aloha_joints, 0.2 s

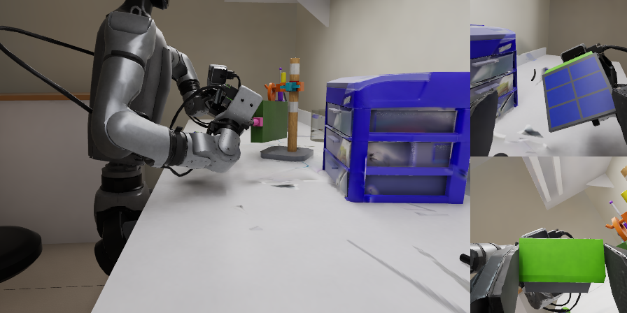R joints -2 -30 26 -9 74 -6 63, 197 -34 180, 27 76 59, 88 6 -48, 54. L joints -60 83 -111 -19 -66 -66 -23, 198 53 182, 27 -94 22, -96 -26 6, 74. Camera 85 -795 208, 14 97 -21, 99 -14 0
[-1.050, 1.451, -1.944, -0.333, -1.153, -1.160, -0.394, 0.93, -0.041, -0.519, 0.456, -0.160, 1.296, -0.100, 1.107, 0.67]

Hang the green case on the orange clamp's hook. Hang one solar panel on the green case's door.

[-1.023, 1.376, -1.993, -0.378, -1.355, -1.145, -0.554, 0.94, -0.041, -0.519, 0.456, -0.160, 1.296, -0.100, 1.107, 0.16]
